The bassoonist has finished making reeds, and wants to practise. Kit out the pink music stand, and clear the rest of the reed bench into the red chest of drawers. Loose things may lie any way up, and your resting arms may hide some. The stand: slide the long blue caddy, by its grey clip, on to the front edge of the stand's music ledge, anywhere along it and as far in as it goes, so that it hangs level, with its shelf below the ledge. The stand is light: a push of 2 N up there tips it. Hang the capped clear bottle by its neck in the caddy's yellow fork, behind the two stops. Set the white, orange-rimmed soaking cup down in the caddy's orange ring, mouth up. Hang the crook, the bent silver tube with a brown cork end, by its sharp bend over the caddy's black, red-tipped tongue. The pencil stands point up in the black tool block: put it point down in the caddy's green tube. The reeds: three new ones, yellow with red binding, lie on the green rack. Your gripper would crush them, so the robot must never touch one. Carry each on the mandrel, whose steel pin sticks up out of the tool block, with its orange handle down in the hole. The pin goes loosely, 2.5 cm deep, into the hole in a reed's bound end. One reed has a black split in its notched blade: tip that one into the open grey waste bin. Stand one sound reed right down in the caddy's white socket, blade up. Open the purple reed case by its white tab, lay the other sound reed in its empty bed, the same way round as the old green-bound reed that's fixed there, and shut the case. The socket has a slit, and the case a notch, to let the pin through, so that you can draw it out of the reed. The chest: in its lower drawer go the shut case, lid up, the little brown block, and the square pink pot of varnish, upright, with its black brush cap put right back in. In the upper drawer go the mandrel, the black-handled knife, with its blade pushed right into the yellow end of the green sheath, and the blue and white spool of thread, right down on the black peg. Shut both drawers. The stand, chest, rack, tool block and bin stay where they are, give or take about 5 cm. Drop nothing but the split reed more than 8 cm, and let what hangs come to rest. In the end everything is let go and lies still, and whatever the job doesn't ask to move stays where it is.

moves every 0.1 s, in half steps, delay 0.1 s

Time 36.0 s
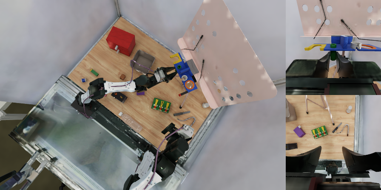C581 R550703231542568560582501442076 L553678314580451534539499408019

hold
L499500502501498498540
L499500502500498500540
L499500502500498500540
L499506502500498500507
L501510502
L501512502
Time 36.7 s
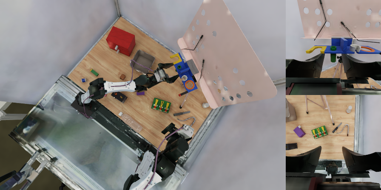C581 R550703231542568560582501442076 L553676314580450534539499408061

L501512502
L501514502
L492520500
L483524495
L474532490
L467538486
L442534485496496505500
L417520484496494501500
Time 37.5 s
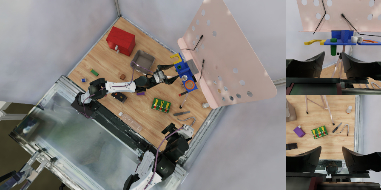C581 R550703231542568560582501442076 L552684314581453535539500408061

L398504499493490502500
L395492517489486501500
L397498530486482504500
L423502529487484502500
L424522538485482508500
